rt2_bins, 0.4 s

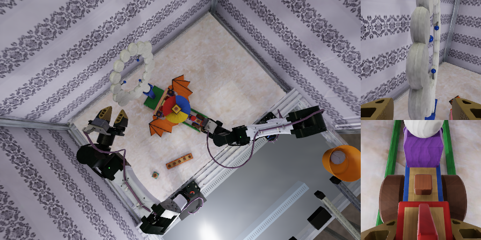R 235 -44 55, 76 23 -61, 38 -92 11, 31. L 501 227 347, 55 -83 -2, -83 -55 10, 47. Camera 259 98 950, 9 -6 -99, -65 -76 -1

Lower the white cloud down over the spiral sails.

0 130 125 126 138 132 126 255 128 128 128 128 128 128 127
